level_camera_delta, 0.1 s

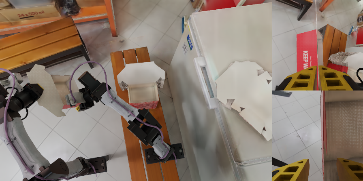R -302 863 192, -76 59 -27, -39 -8 92, 35. L -418 713 228, 11 74 66, 77 -49 42, 2. Camera 1222, 0 96 29, 100 0 0

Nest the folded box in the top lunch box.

R499499498500500499501 L502503499500500501499
